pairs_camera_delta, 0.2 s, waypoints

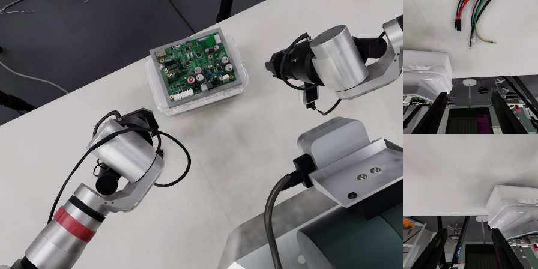R 205 -189 814, -19 -26 95, -92 40 -7, 77. L -170 -29 784, -19 -26 95, -92 39 -7, 77. Camera 933, 0 -19 -98

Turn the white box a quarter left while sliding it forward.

done
